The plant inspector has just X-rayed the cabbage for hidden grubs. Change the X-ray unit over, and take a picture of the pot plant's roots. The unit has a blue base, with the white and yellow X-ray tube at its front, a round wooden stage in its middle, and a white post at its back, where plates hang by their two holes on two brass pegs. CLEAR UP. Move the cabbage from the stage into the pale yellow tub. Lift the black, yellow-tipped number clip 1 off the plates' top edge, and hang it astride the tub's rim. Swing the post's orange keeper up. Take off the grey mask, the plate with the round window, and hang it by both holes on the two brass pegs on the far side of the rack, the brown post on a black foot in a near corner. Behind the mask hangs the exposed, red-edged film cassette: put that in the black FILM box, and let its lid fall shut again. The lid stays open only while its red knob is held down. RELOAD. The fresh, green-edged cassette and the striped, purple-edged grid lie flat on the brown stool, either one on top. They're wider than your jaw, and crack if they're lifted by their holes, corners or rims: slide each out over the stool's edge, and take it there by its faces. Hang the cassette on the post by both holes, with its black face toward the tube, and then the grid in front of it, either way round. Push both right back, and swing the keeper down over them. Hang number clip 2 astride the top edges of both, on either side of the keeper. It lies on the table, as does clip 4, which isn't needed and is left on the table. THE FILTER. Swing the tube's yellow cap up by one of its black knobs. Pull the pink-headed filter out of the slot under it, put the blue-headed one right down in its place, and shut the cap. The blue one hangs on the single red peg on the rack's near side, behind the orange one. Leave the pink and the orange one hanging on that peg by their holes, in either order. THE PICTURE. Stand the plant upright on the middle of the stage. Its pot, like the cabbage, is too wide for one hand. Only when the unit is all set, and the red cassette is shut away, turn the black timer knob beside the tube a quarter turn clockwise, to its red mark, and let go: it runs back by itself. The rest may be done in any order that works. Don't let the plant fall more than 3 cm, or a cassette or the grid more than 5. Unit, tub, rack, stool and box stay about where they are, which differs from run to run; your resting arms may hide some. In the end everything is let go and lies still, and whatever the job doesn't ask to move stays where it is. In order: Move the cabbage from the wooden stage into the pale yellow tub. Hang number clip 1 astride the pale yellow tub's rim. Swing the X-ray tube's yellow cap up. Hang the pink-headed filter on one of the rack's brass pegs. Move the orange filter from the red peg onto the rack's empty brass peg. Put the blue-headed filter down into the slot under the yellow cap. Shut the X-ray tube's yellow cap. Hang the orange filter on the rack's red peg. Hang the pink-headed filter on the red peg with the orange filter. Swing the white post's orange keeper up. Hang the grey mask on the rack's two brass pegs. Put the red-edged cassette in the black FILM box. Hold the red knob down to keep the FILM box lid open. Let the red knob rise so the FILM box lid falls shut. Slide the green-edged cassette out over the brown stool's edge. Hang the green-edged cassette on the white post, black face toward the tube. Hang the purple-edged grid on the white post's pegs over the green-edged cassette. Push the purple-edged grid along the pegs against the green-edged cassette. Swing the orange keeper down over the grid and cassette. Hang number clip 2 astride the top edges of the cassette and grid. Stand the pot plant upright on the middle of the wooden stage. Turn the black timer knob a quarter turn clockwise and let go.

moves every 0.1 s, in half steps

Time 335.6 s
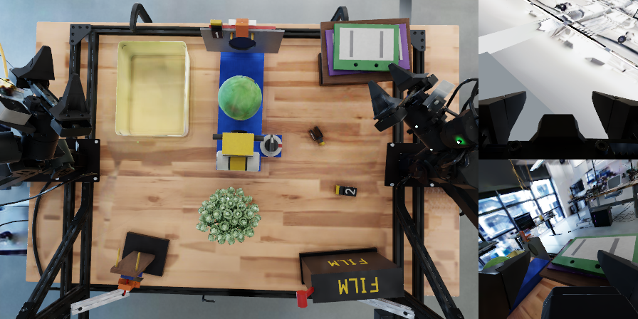C588 R573642296437504577572539557080 L424609292553456573427520565080

R494498497500496494500 L508500500500502506500
R486494494499492487500 L517498500501502513500
R478486491498488483500 L523496501500504517500
R475482491499486482500 L525500501499504520500
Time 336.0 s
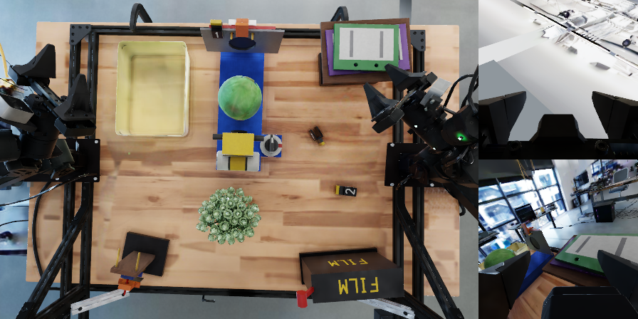C588 R570642295433512573572534561080 L427609292558461572427514567080

R475482491499484482500 L525500501499504520500
R475484491502484482493 L527502502499506520500
R473484492500484483493 L528502501501506521500
R472482494500484483495 L531504501499506523500
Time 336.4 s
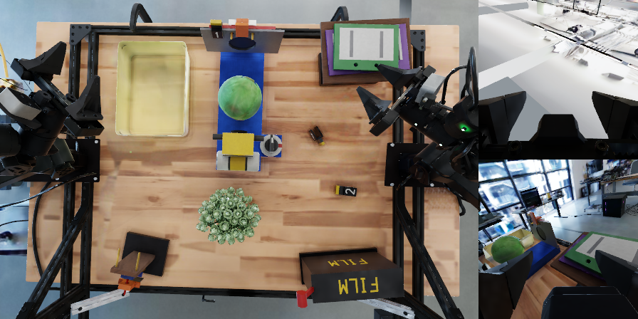C588 R565640293427521565569525568074 L433609292566471569429503570080

R479486495500488489500 L523502501500504517500
R479488495502488487500 L521502502498504516494
R475490497500486486500 L525506501498506518494
R469486496502484484500 L528506501499508520495
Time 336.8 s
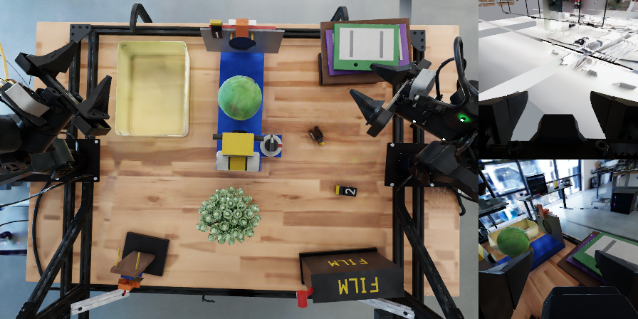C588 R561639292424529558564518574073 L438610293572480567431496572075

R475490497502486487500 L523506501500506517500
R475492497502486487493 L523506501500506517500
R473492498500486489493 L523506501500506517500
R469492496502484487500 L524508502498506518500
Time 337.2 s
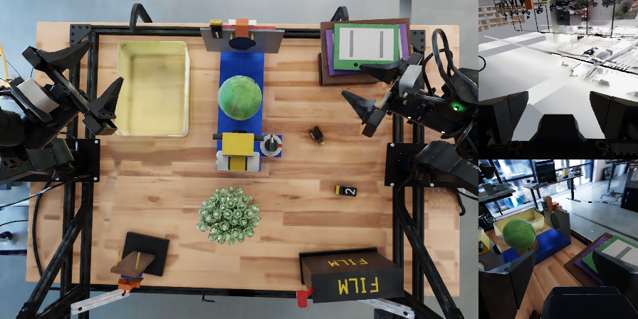C588 R556638292422536551558513580067 L442612293576489564435488575074

R473492498500486489500 L523508501498506516500
R473494498500486489500 L523508501498506516500
R470496498500486489500 L523512501497508517500
R468496498500484489500 L525514501497508517500
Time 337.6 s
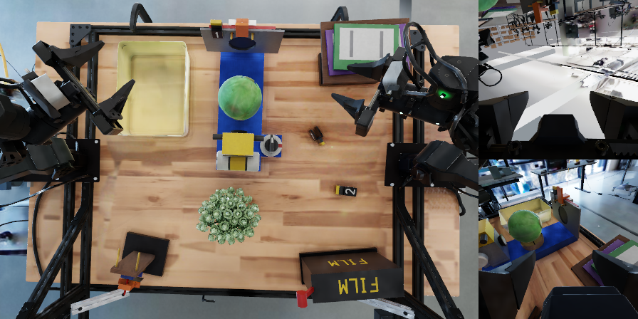C588 R550640291421545542550509586067 L447614293580500560441483579074

R468494498502484487500 L525512501498508518500
R480496499502490493500 L514508500498504513500
R480496499502490496494 L513506502498504510493
R476500501502488493494 L517512500498506513493
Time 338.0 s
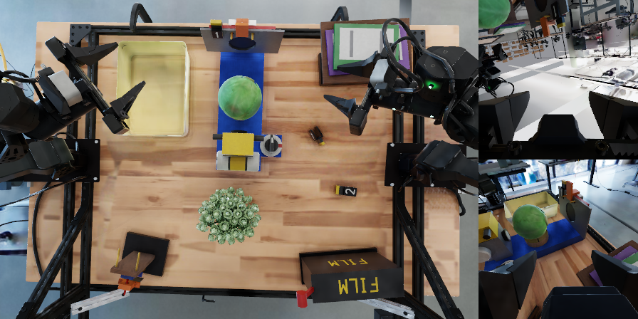C588 R546640291421549535544506590064 L451617293582509557446478581070

R468498498502486490500 L520512501497508514500
R468500498502486490500 L521516499497508517500
R476498498502488493500 L517510500497504511500
R477500499500488494500 L516512499497506511500
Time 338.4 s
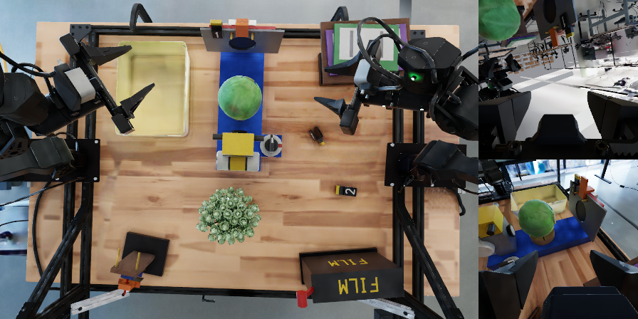C588 R541641290421554528535503594062 L455620293583519552452476584068

R473502498499488493500 L516512502495506513500
R470504498500486492500 L517516500495508515500
R470504498502486493500 L518514499497508514500
R470504498502486493500 L518514499497508511500
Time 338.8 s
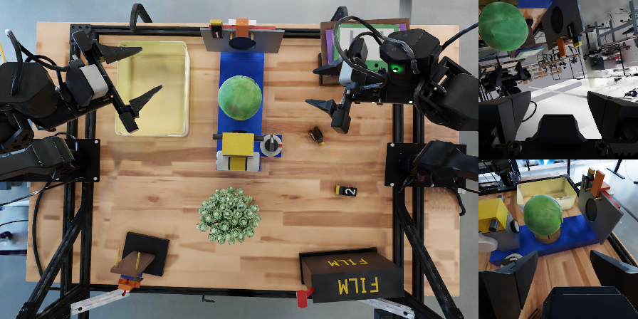C588 R536643289422559520527502596062 L458623293583528547459474587068

R472506496502486493494 L517514500495506513495
R472506496499488493494 L516516499495506513495
R472508496502486493500 L516516499495508513500
R472508496502486493500 L517518498495510513500
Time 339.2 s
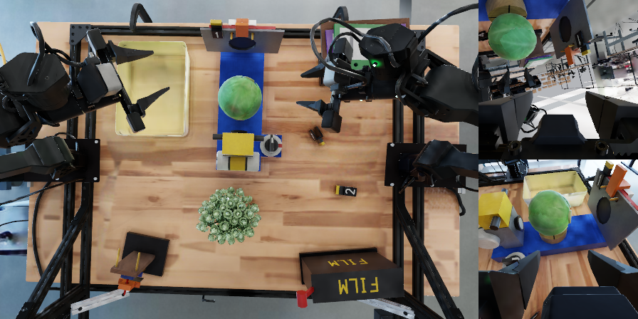C588 R531646288424563513518501598056 L461627293583537542465474590064

R473508498500488494500 L516514499495508513500
R476504498499490496500 L517518500494508514500
R479504498500490497500 L518522499493510515500
R480504497502490496500 L520522498491512517500
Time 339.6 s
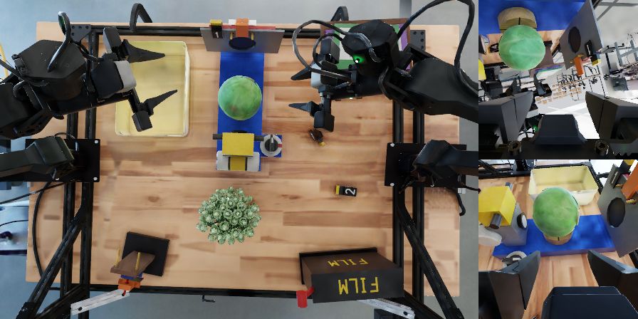C588 R527648288425566507510501599056 L465631292581547535474476594063

R483504497502492496500 L517520498493510515500
R484504498500494497500 L517520498493508513495
R487500501500496500500 L517524498491510514495
R489500500500494500500 L517526498490510515500
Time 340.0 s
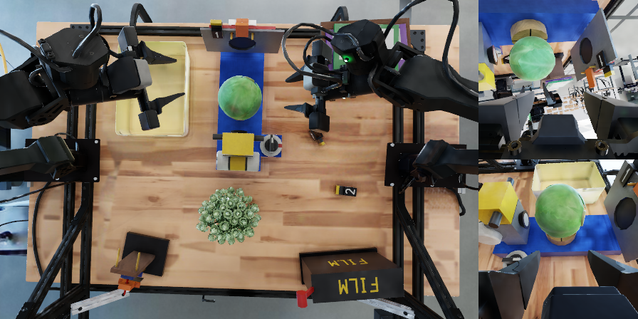C588 R524650287427568503506501600056 L468635292578557526482480596059

R489500500 L514522498491510514500
R492498500 L514520498491508511500
R496494501 L513518496491508511500
R497494503 L511518497491508511500
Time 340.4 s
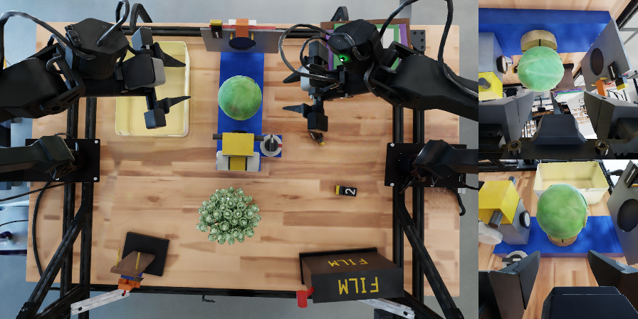C588 R523650287427568502504501600056 L471640291574565518489485598059

R497494503 L510516496493508510500
R496494501 L510516499494506508500
R497496503 L507512499497504506500
R499496501 L504510499496504504500
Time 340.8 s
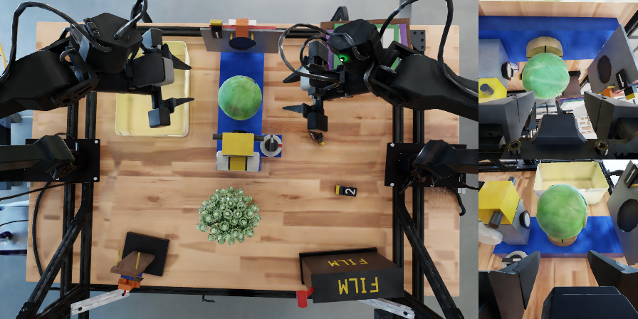C588 R523650287427568502504501600056 L472643291571569512494489599059

R499496501 L504510499494504506500
R497494503 L506510497494506506500
R497494503 L504510499494504506500
R497494503 L504510499496504504500
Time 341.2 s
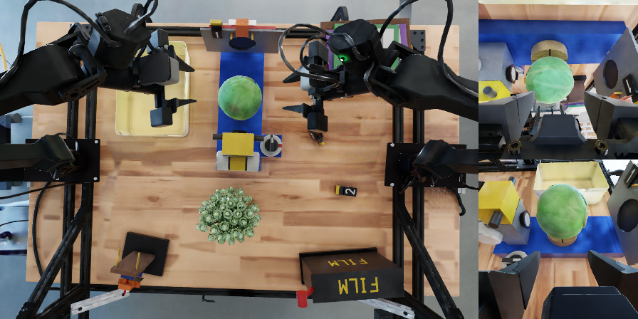C588 R523650287427568502504501600056 L473645290569572507497493600059

R497494500 L504508499496504504500
R497496500 L504508499497504506500
R497496503 L503506500
R497494503 L503504500499502501500
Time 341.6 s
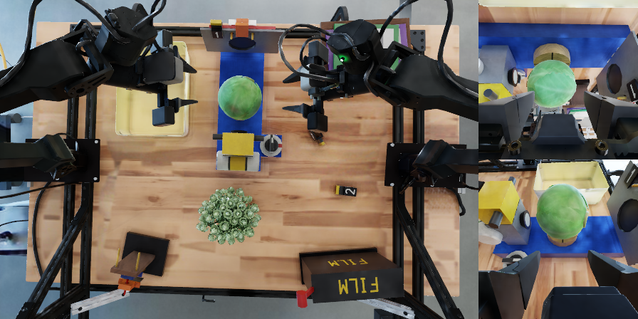C588 R523650287427568502504501600056 L474646290567574504499495600059

R497494503 L503506500497502503500
R499496501 L503508497496504504500
R497496503 L503506497496504504500
R497494500 L503508500
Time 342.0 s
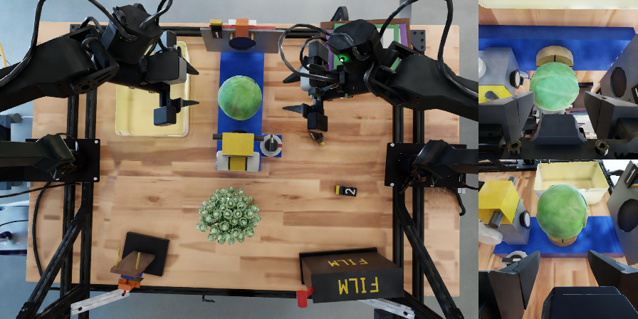C588 R523650287427568502504501600056 L474648289566575501501497600059

R499494501 L501504501
R497494503 L501506499497502503500
R497494503 L501508499496502504500
R496494501 L501508499496502504500
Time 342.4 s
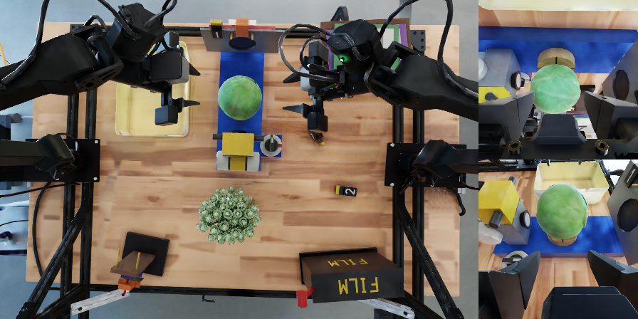C588 R523650287427568502504501600056 L475649289564576499502500600059

R497494503 L501506499
R499496501
R497494503
R497494503
R497494503
R497496500
R497496503
R497494503
R497494503
R496494501
R499496501
R499494501
R497494503
R496494501
R496494501
R499496501
R499496501
R490502501 L507510499
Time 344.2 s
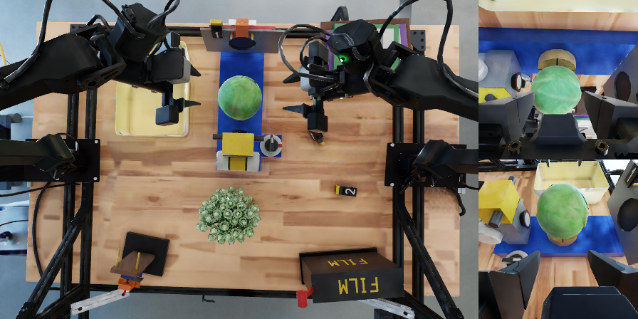C588 R523650287427568502504501600056 L475649289564577498503500600059

R480512502 L513518499
R477516502 L516524499
R477516502 L516524499500502500500
R477514502 L516524499
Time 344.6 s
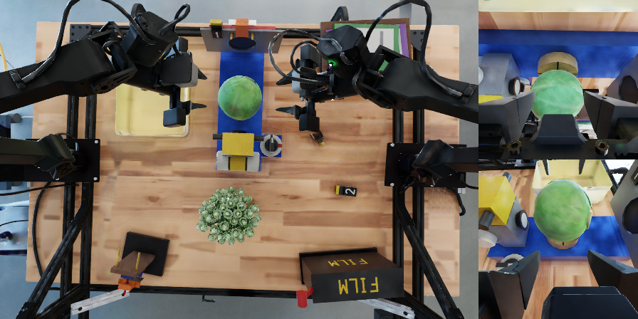C588 R520654287427568502504501600056 L478654289564577497504500600059

R477514502 L514524500
R480514502 L514522498
R482510504 L513520499
R483510502501500501500 L510518499
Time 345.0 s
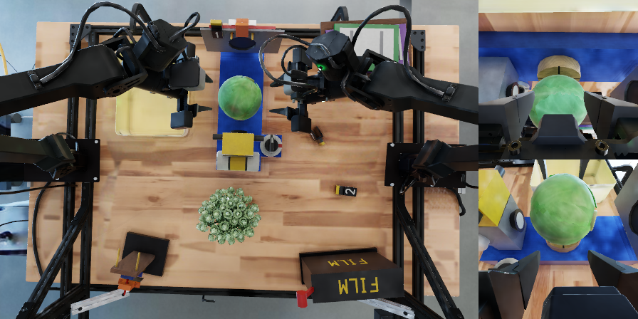C588 R516658287427568502504501600056 L481658288564577497504500600059

R487506501 L507512502
R487504501 L508510500
R487506501 L508510500
R486504502 L508510500
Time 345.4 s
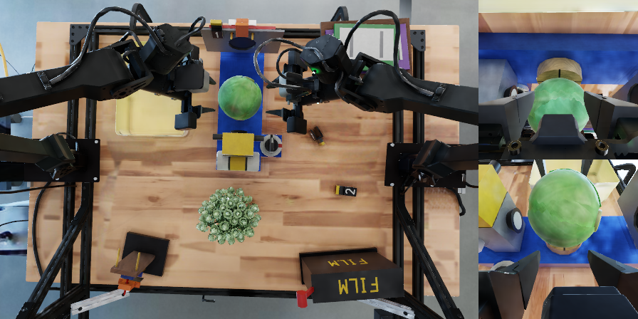C588 R514660287427568502504501600056 L482660288564577497504500600059

R486502502 L508510500
R487502504 L507510502
R489502503 L506508500
R490498501 L506506500
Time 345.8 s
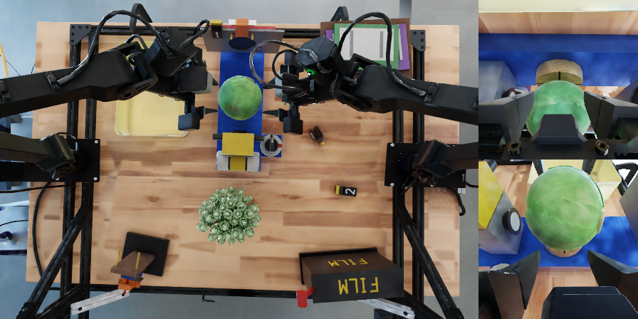C588 R513661287427568502504501600056 L484662288564577497504500600059

R489494503 L506502500
R489496503 L508500500
R489494503 L508500500
R489494503 L508500500
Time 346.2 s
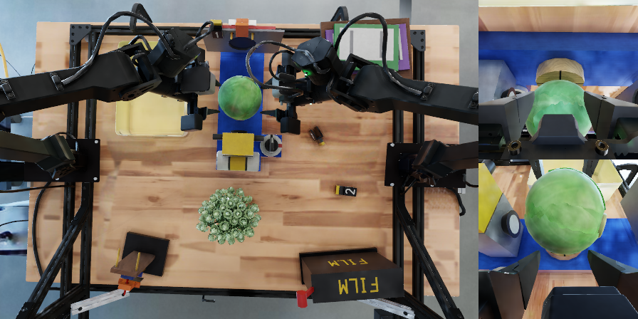C588 R511661287427568502504501600056 L485663287564577497505500600059

R489496503 L507500502
R490496501 L508498500
R491494503 L507498502
R490494504 L506498500
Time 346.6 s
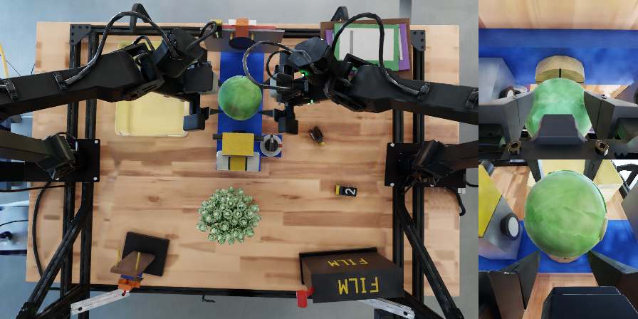C588 R510661287427568502504501600056 L486663288564577497504500600059

R491494503 L504500502
R490494501 L506500500
R490494501 L507500502
R490494501501500501500 L507498502
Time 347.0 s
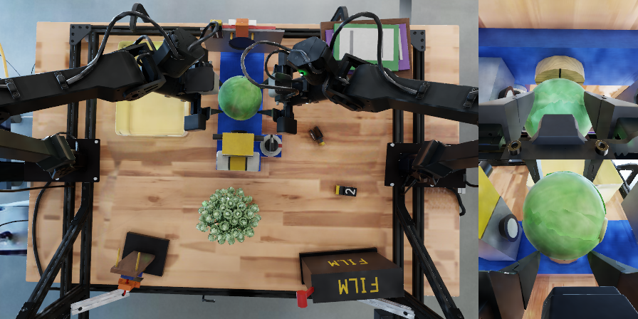C588 R510661287427569503504501600056 L486663288563577497504500600059

R489494503 L507498502
R489494500 L507500502
R490492501 L506498500
R491494503 L506498500
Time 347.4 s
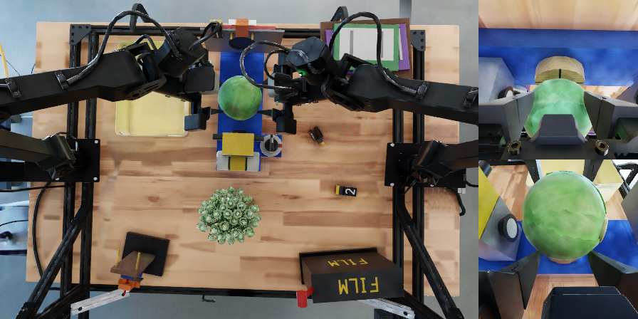C588 R510661287428569503504501600057 L486663288563578497504501600059

R493494501 L506500500
R492496500 L506498500
R493494501 L506498500
R493494501 L506500500
R492494500 L506498500
R491494503 L504498502
R491494503 L506498500
R492492500 L506500500
R492494500 L506498500
R493496501 L506498500
R491492503 L504500502
R492494500 L504498499
R492482500 L506488500
R491468503 L504476499
R490462501 L504466499
R492460500 L504464502
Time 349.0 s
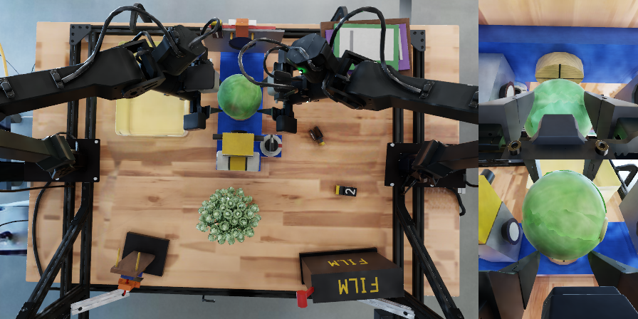C588 R509658287428570503505501600057 L486660288562578497504501600059

R483466502 L496472501
R473468504503500506500 L484476504
R467468503504500507500 L480478502
R470474503501500507500 L484480501
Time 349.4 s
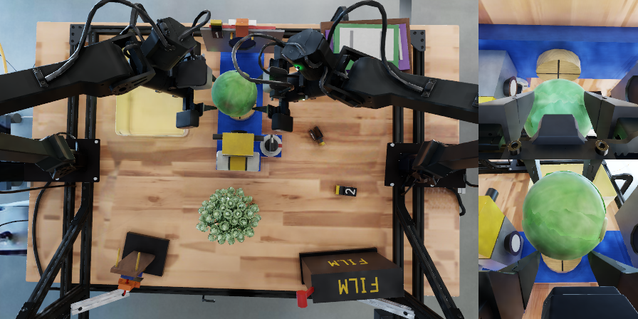C588 R506654288427568504505500600057 L483656288562578498503501600059

R470480503 L483488502
R466486502 L477492505500502500500
R462484503 L476494504
R462486503503498506500 L476494504
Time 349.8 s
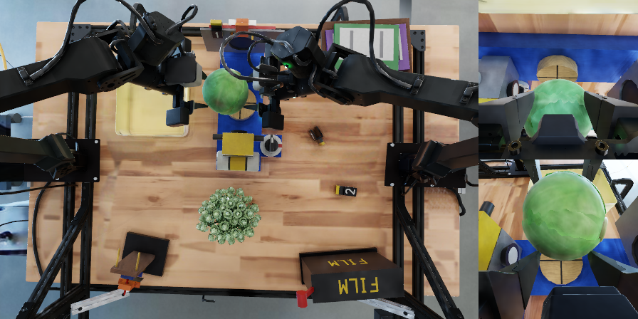C588 R501654289427568504505500600057 L478655289561579497503501600059

R462488503501498507500 L474494502
R473488501 L484494501
R472486502 L484494501
R466486502 L480496502
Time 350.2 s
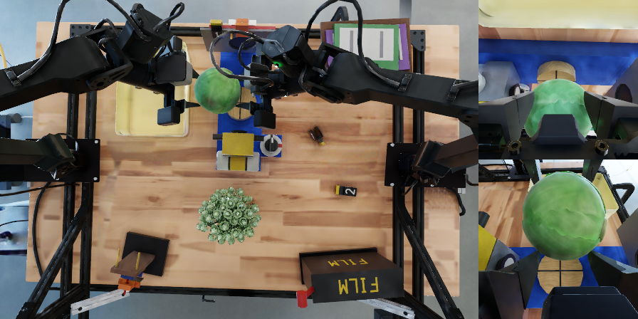C588 R496654289426567503505500600057 L473655290561579497503501600059

R460486502503500506500 L476494504501500499500
R463486505501500507500 L476496504
R462486503501498507500 L476496501500502500500
R470486501 L483496502
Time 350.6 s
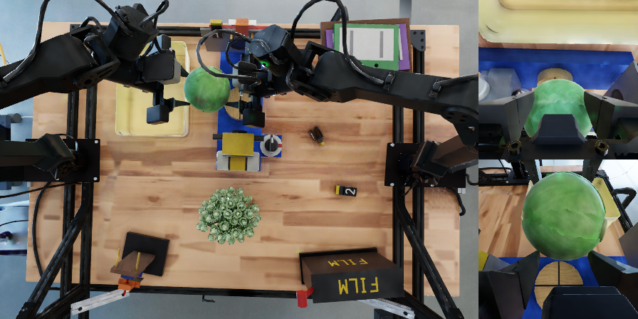C588 R490654290425566504505500600057 L467655290561580497503501600059

R470486501 L483494502
R466488502 L479496501
R462486503501500507500 L474496502
R463486502501500507500 L474496502501500499500
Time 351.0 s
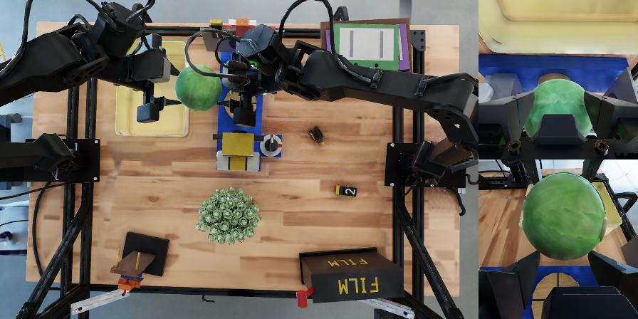C588 R485654291424565504505500600057 L462655291560580497503501600059

R462484503501498507500 L474496502
R469486502 L483496502
R472488502 L484494501500502500500
R467486501 L479496501
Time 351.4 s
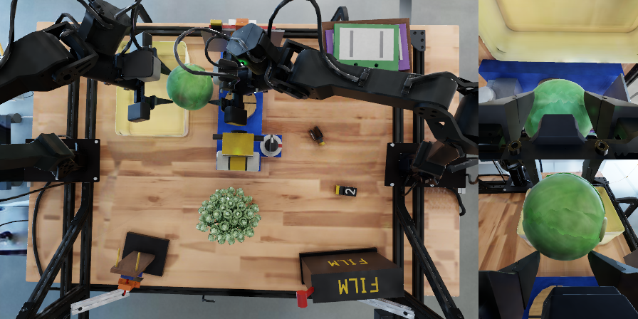C588 R480654291423564503505500600057 L457655292560580498502501600059

R462484503501500507500 L476494504
R463486502501500507500 L476494504
R463488502 L474496502
R469484499 L483496502
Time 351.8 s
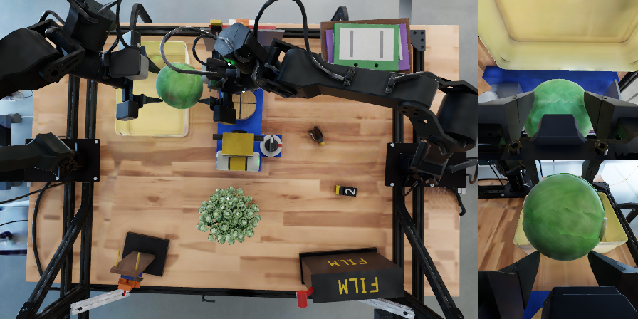C588 R474654292423563504505501600057 L451655293559580497503501600059

R472486502 L483496502501502499500
R466486502503498506500 L479496501
R460484502501498507500 L474496502500502500500
R462486500501500507500 L474496502
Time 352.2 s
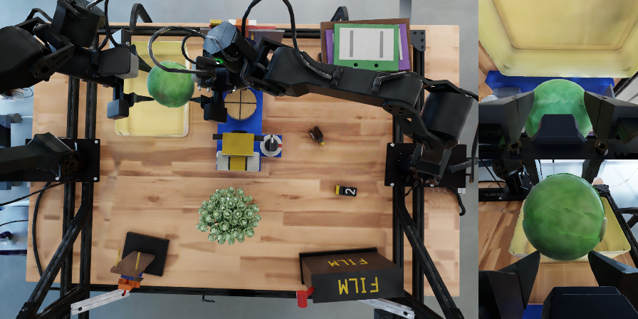C588 R469654293422562504505500600057 L446655293558581498503501600059

R463484502501500507500 L476494501
R472484499 L484496501
R470484501 L484496501501502499500
R469484502503498506500 L480496502
